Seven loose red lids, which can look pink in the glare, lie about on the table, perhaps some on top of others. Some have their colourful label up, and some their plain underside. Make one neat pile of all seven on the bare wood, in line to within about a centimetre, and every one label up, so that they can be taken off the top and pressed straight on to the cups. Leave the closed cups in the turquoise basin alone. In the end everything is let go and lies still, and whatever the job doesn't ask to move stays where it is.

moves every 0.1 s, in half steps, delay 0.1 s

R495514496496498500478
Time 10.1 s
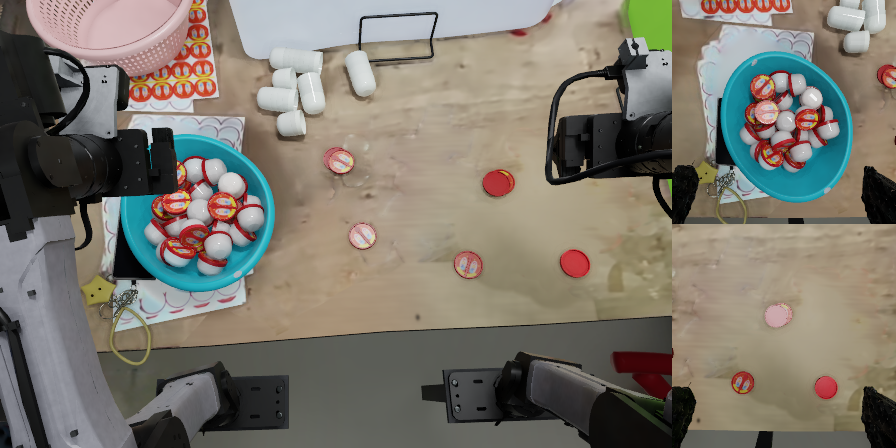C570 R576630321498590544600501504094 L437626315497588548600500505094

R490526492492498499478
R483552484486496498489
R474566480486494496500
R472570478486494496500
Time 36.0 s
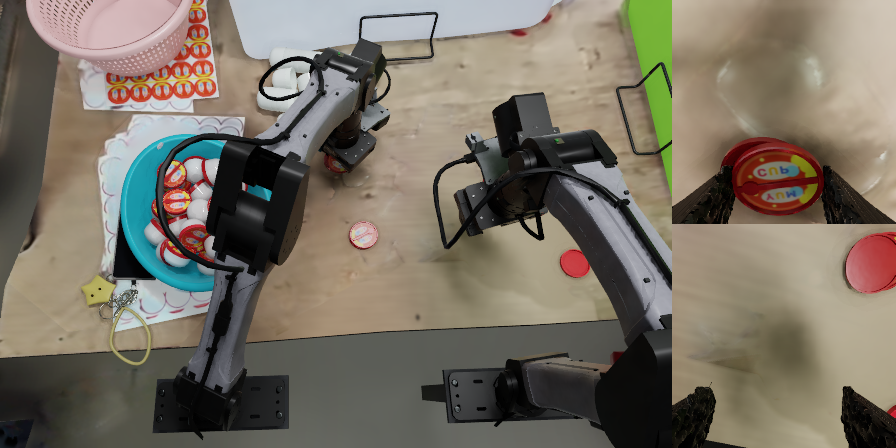C570 R557680318496599512596500527072 L498701354497600499574502433049

L503502497499500497489
L503502497499500497489
L503502497499500497489
L503502497
L503502499
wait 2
L503500497
L503500499
L503500499
L503500497
L503500497
R515500495 L503476499
R530502491498500499500 L503452499
R555504482496498498500 L505430489
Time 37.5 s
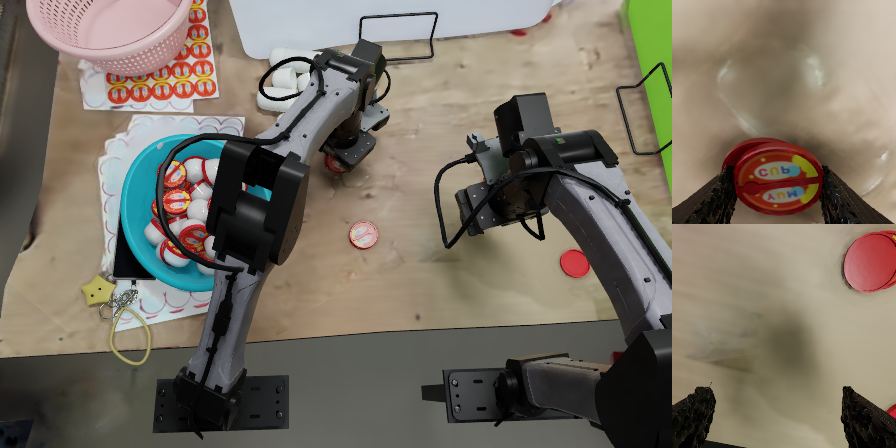C570 R557680318496599512596500527072 L498701354497600499574502433048

R570504477496494498500 L509412484
R578502474496492498500 L510400480
R548494479500490500500 L514406488508500497490
R544496477500486500500 L520402474511498494490
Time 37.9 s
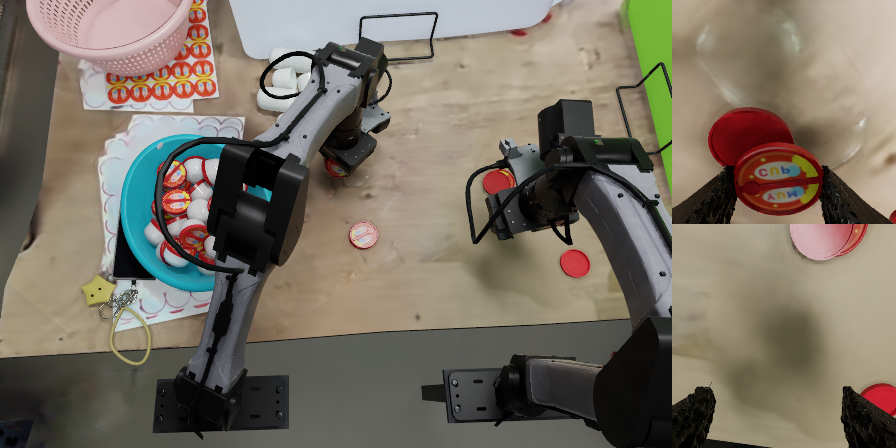C570 R569682315499600508598500522072 L498698350495600493573499432048

R550498473498486499500 L525404456514496493490
R568504468498488499500 L526408433511496494490
R549500475500490500500 L524424454511494494490
R544506477500486500500 L527448457513494495490
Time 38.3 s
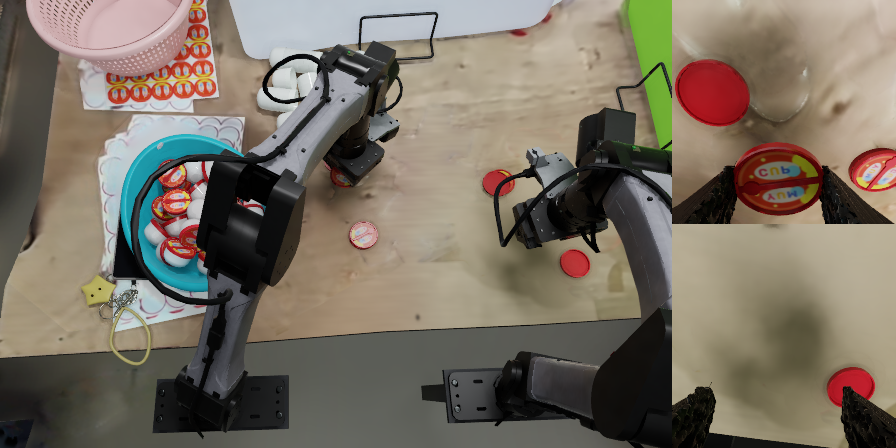C570 R581684311500600506598499522072 L501688340496600493571498430048

R547510481500486500500 L523470449511492494490
R563518479498488499500 L526480433511492494490
R548514488500488500500 L530468465516492492490
R542530492498486499500 L537476479520490489490
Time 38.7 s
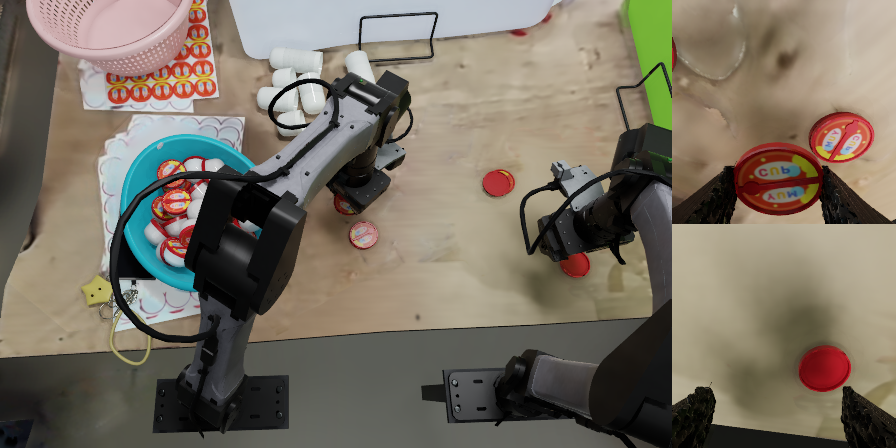C570 R591686307500600504597499522072 L502689327493599489571497429048

R540540493498486499500 L534490486521490487490
R541546491498488499500 L529504477517490490490
R542540494499492497500 L530500485518490488490
R530526502502490496500 L533484503521492487490
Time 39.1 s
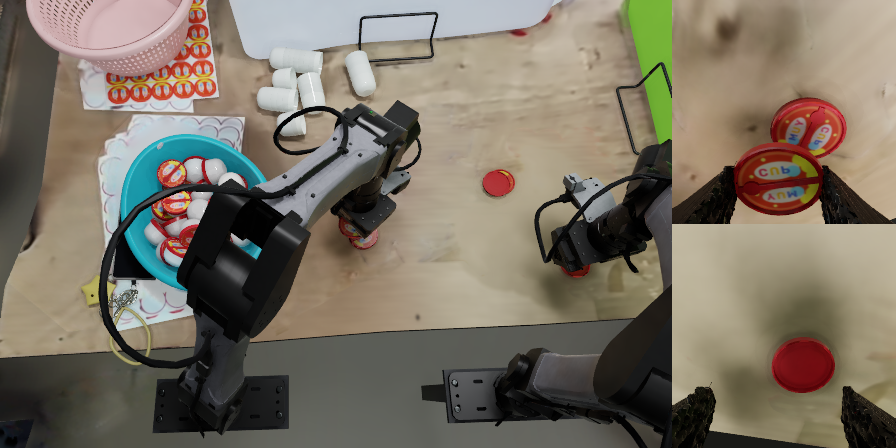C570 R597692304499600501597501525072 L504694319493599489571497430048

R520524504502490496500 L531482515521492487490
R514524504502492496500 L528482522521492487490
R511526500499494497500 L524488521518492488490
R508524501 L522486520517492490490
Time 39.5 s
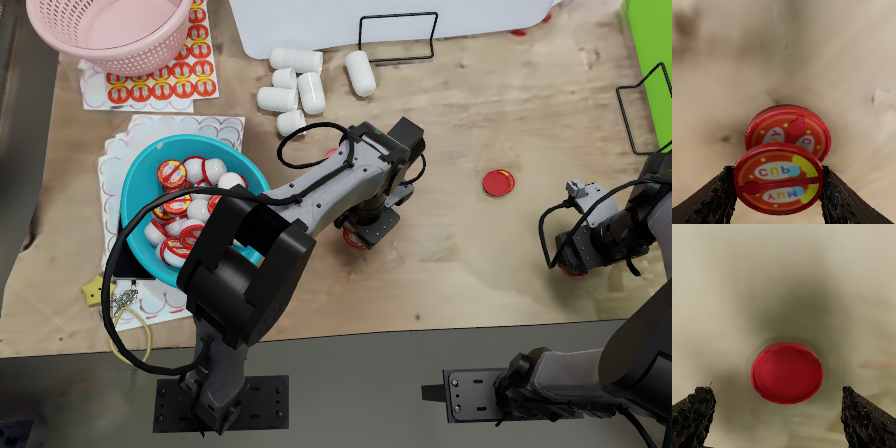C570 R600696304499600502596500527072 L505697316494599491572498430048

R508522501 L522484520517494490490
R508520501 L522484520517494490490
R509520499 L520486519515494489490
R509518499 L520488519515494491490
